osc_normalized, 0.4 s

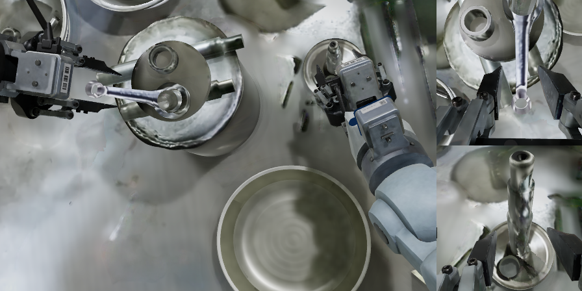R 498 -197 66, 71 28 -65, 38 -93 0, 54. L 425 68 266, 0 -50 -86, -99 15 -9, 36. Camera 300 -194 880, 9 21 -97, 2 -98 -21

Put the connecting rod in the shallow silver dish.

[-0.120, -0.050, 0.173, 0.000, 0.000, 0.000, -0.09, -0.004, -0.026, -0.038, 0.000, 0.000, 0.000, 0.30]
